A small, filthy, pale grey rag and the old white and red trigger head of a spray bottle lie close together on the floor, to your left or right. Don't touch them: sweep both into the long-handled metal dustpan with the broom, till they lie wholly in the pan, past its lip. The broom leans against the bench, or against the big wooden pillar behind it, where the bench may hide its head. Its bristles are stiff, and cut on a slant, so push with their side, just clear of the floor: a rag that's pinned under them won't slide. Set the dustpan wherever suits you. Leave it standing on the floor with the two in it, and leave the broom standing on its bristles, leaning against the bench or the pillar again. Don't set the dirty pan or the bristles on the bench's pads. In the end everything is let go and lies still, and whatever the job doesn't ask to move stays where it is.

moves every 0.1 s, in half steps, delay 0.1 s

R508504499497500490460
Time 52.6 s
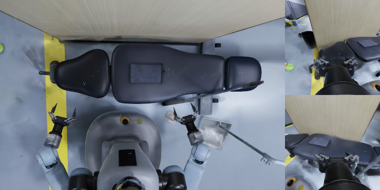C599 R592848197476559577596503527104e579809051 L423850198521558578597499475104e439813055

R514508498494498483460
R524516495490494469461e561458492
R535526489486492455480e577446490
R541538472483486446492
R548544463484482440500
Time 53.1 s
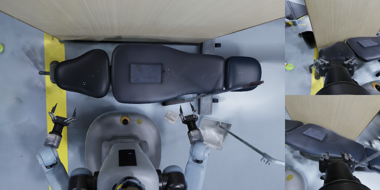C599 R600852195492570571593479531056e589801050 L423850198521558578597499475104e439813055

R556550452486478439500
R555552444487476445500
R562556431487474447500
R563556427489470449500
R566558419488468453500
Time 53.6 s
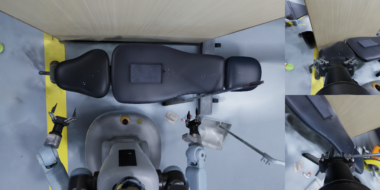C599 R615863183518573566560439552055e598783045 L423850198521558578597499475104e439813055

R570556416488468455500
R575548413490466457500
R577544409491464459500
R585536408490464457500
R587530410491464459500
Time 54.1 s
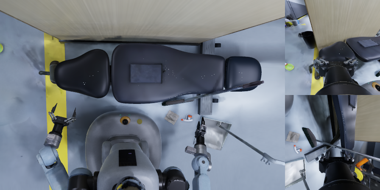C599 R632873164525568569511427568055e601765043 L423850198521558578597499475104e439813055

R591522409491464461500
R595514411491464459500
R599506412489464459500
R600500414489464461500
R602492420489462463500
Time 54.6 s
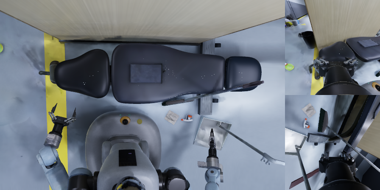C599 R653876144524563574461437567055e606756046 L423850198521558578597499475104e439813055

R605488422487462463500
R607482425487462461500e531492522
R607478427485460464500e531500524
R609476435483458464500
R612474443483458464500
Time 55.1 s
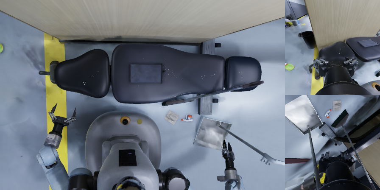C599 R676872127516564575421462549055e614753052 L423850198521558578597499475104e439813055

R606476446479456464500
R606476448477456465500
R594478461480460470500
R580482467480466474500
R558488478485474480500
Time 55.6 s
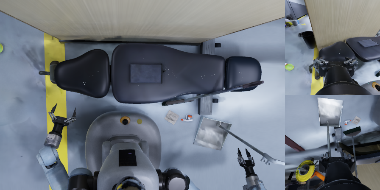C599 R699866116506573568401494516055e627754064 L423850198521558578597499475104e439813055

R541492487488482487500
R519498491493492495500
R508498499e500506498
Re495506493
hold
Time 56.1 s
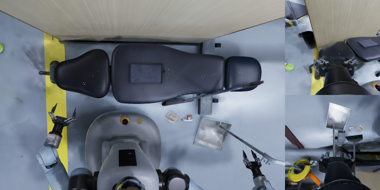C599 R706865114505577563400502505055e631755070 L423850198521558578597499475104e439813055

hold
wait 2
R502502512500496500500
R502504528500492500500
R503512556500490498500
R501520572502490498500
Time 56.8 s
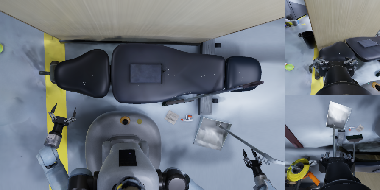C599 R707865117503577564400502502055e632756071 L423850198521558578597499475104e439813055

R498522563502492500500
R496520545
R501512520498500500460
R499504508498500500460
R499502504500498500460
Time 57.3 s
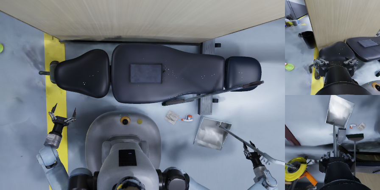C599 R707869127501577564400503499035e635758075 L423850198521558578597499475104e439813055

R498502502500498500475
R501500504500500500482
R501500504500500500482
R500500502500500500482
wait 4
R499488490502502500490
R495474480504504499490
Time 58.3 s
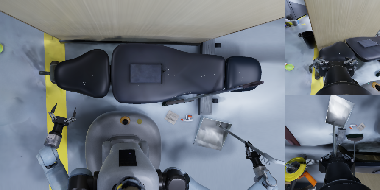C599 R706869128501577564400502498019e634758074 L423850198521558578597499475104e439813055

R490462453506516497490
R483458436508528497490
R473466421506542499490
R465476420504550499490
R458484427504554499490e393470409
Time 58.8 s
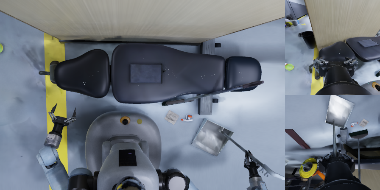C599 R704862112520575564403505524019e623749061 L423850198521558578597499475104e439813055

R457488435506554499490e386488414
R458492445508554499490
R462492453506556499490
R458492453504556499490
R455494451504556499490e391516454
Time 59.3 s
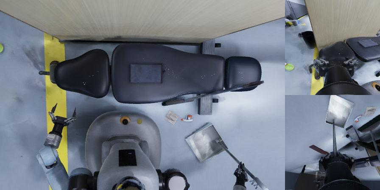C599 R695862093550574545429505570019e597743043 L423850198521558578597499475104e439813055

R458494459504558499490e394530457
R460492469506558499490
R462486485506556497490
R461488483504558497490
R462490489504558499490
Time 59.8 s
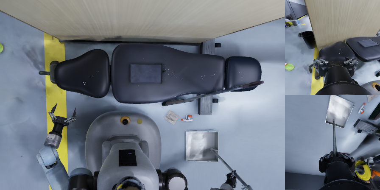C599 R685862079567574511477506597019e577748035 L423850198521558578597499475104e439813055

R463490495504558499490e492522497
R464492505504556497490e518522502
R467496506502556498490
R469508508504554501490
R476512515506548501490e550546512
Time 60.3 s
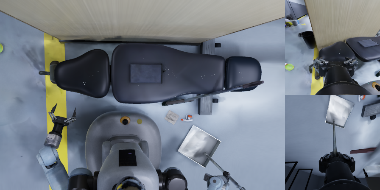C599 R675862074562574474533506594019e577757035 L423850198521558578597499475104e439813055

R492518513508536499490e550528514
R499526506506522501490
R501528494504514501490
R507524491502506502490
R512510496502502500537
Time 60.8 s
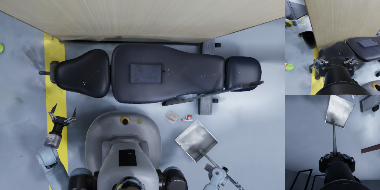C599 R672868075552577463555504584019e585766037 L423850198521558578597499475104e439813055

R506506501502500500537e508494503
R503502504502500500531e506492501
R502498500500500498512
hold
hold
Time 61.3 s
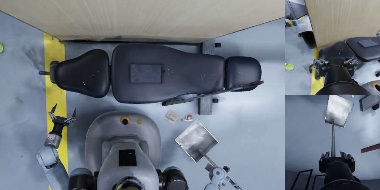C599 R674869075552577463555503583054e586766037 L423850198521558578597499475104e439813055

hold
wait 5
R487494506
R476488513
R456480534501498504500
R444474550501496508500
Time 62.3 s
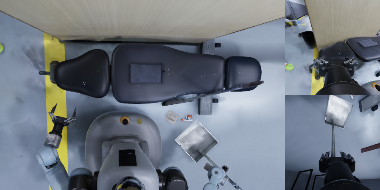C599 R670868077552577463555503583054e586765037 L423850198521558578597499475104e439813055

R450486579505484520500e536464509
R463500600508476531500e561464520
R478506610507470535500
R482512611505472538500
R485518613505476536500
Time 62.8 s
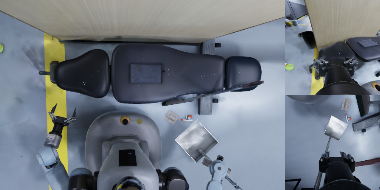C599 R658867100536590475538511592054e598760042 L423850198521558578597499475104e439813055

R487520617506476533500e605502565
R481524615504480532500e611496580
R480524612500484530500
R473524615495492527500
R469522619495498521500e601504622
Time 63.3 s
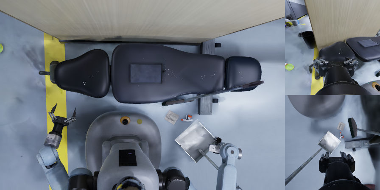C599 R651873130510598482517517597054e623762061 L423850198521558578597499475104e439813055

R464520622492502515500e597490639
R462518612489506509500
R456514613486512504500
R457510615484516500500
R459500616479518495500
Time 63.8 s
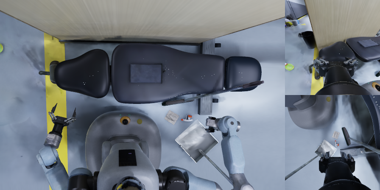C599 R638878160497596473522527594054e643762098 L423850198521558578597499475104e439813055

R467492615478520489500
R479476616476520483500
R491464612473522479500
R510448610475520475500
R528438605476518473500
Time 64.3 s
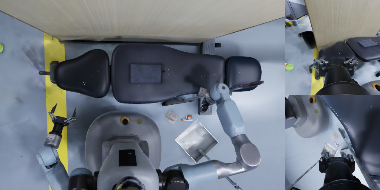C599 R631871191503586450545544578054e641752151 L423850198521558578597499475104e439813055

R546440605482514470500
R560446601486508468500e393446651
R566458588490502471500
R571468583496498472500
R550486556499500480500
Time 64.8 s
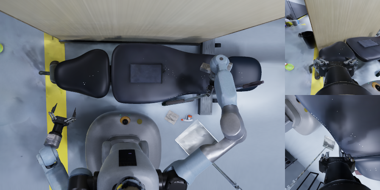C599 R641860212518578439558541570054e622746181 L423850198521558578597499475104e439813055

R533492540500498486500
R516496518e473502524
R505498507e483496512
R504498503
R499498506
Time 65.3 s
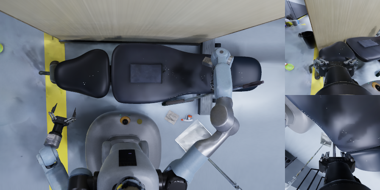C599 R647859218524575439561537570054e614747190 L423850198521558578597499475104e439813055

R497498504
R497498504
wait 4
R509508489498504498500
R515518478498508498500
R528532454496514497500
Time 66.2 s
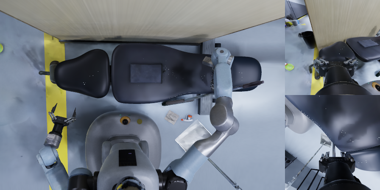C599 R647860218524575439562537570054e614748190 L423850198521558578597499475104e439813055

R539542440495520495500e502526502
R535536445495518495500e493522507
R533522459493510493500
R514510484498504498460
R505504493498502500460
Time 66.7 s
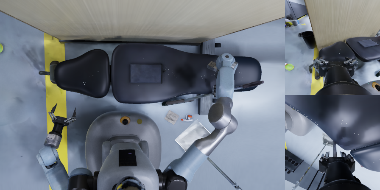C599 R654867207518572434571537560049e614752190 L423850198521558578597499475104e439813055

R502500498500502500460
R501502496500500500475
R502504498500500500482
R502502498500500500482
R500502498500500500482
